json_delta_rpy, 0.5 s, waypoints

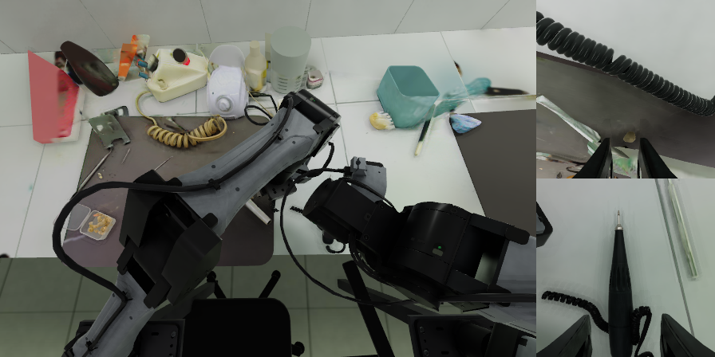R 251 -90 103, 41 -8 -91, -15 -99 2, 47. L 312 77 33, -15 36 -92, -92 -38 0, 19. Camera 177 66 534, 31 -2 -95, -1 -100 1

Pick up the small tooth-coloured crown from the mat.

{"right": {"position": {"x": 0.2, "y": -0.1, "z": 0.1}, "rotation": {"roll": 0.0, "pitch": 0.1, "yaw": 0.0}}, "left": {"position": {"x": -1.8, "y": 1.2, "z": -2.1}, "rotation": {"roll": 0.3, "pitch": 0.3, "yaw": 0.0}}}
